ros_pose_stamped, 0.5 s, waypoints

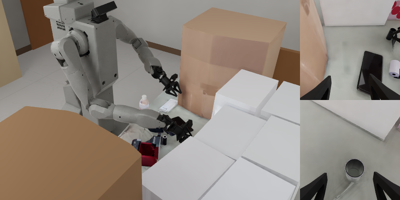R 737 39 56, 65 43 -62, 54 -84 -1, 64. L 508 266 183, 88 -9 -46, -10 -99 0, 51. Camera 1328 -1269 1315, -47 68 -56, 82 57 0
right_pose: {position: {x: 0.7370, y: 0.0391, z: 0.0556}, orientation: {x: -0.864, y: -0.252, z: -0.416, w: 0.129}}
right_gripper: {position: 0.0644}
left_pose: {position: {x: 0.5081, y: 0.2659, z: 0.1832}, orientation: {x: 0.852, y: -0.043, z: 0.521, w: 0.029}}
left_gripper: {position: 0.0513}

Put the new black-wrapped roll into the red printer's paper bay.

right_pose: {position: {x: 0.7554, y: 0.0474, z: 0.0389}, orientation: {x: -0.862, y: -0.252, z: -0.420, w: 0.126}}
right_gripper: {position: 0.0652}
left_pose: {position: {x: 0.5081, y: 0.2659, z: 0.1830}, orientation: {x: 0.852, y: -0.044, z: 0.521, w: 0.029}}
left_gripper: {position: 0.0519}
